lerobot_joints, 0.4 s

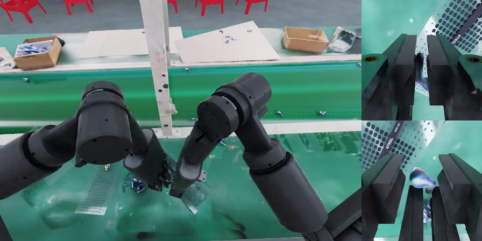R joints -45 104 59 -76 23 112 145, 464 -27 88, 4 18 -98, -98 22 0, 26. L joints -136 -111 150 -72 -39 101 -148, 467 8 87, -4 -19 -98, 97 -23 0, 8. Torso joints 111. Base. Camera 308 -45 613, 58 1 -81, 1 -100 -1
{"right_j1.pos": -44.8, "right_j2.pos": 103.7, "right_j3.pos": 58.7, "right_j4.pos": -76.4, "right_j5.pos": 22.5, "right_j6.pos": 112.2, "right_j7.pos": 145.4, "right_grip.pos": 34, "left_j1.pos": -136.1, "left_j2.pos": -110.5, "left_j3.pos": 149.8, "left_j4.pos": -72.0, "left_j5.pos": -38.5, "left_j6.pos": 100.7, "left_j7.pos": -147.7, "left_grip.pos": 10, "t1.pos": 111.3, "forward.pos": 0.0, "left.pos": 0.0, "turn_left.pos": 0.0}

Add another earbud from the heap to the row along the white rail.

{"right_j1.pos": -44.8, "right_j2.pos": 103.7, "right_j3.pos": 58.7, "right_j4.pos": -76.5, "right_j5.pos": 22.7, "right_j6.pos": 112.3, "right_j7.pos": 145.4, "right_grip.pos": 18, "left_j1.pos": -136.1, "left_j2.pos": -110.5, "left_j3.pos": 149.8, "left_j4.pos": -72.0, "left_j5.pos": -38.5, "left_j6.pos": 100.7, "left_j7.pos": -147.7, "left_grip.pos": 2, "t1.pos": 111.3, "forward.pos": -0.3, "left.pos": -0.1, "turn_left.pos": 0.0}
